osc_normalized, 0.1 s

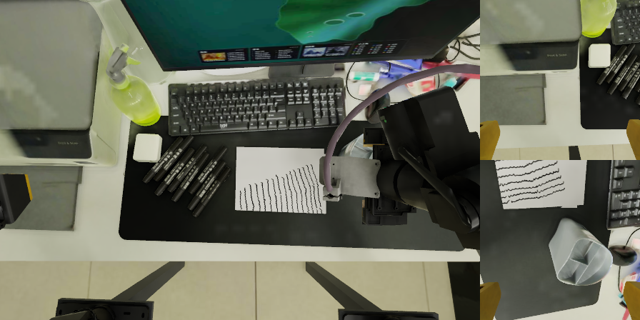R 310 -199 206, 21 -1 -98, 98 2 21, 89. L 271 351 315, 47 1 -88, 0 -100 -1, 94. Camera 240 7 672, 19 2 -98, 3 -100 -2

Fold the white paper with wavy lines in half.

[-0.009, -0.006, 0.005, 0.000, 0.000, 0.000, -0.91, 0.000, 0.000, 0.000, 0.000, 0.000, 0.000, -1.00]
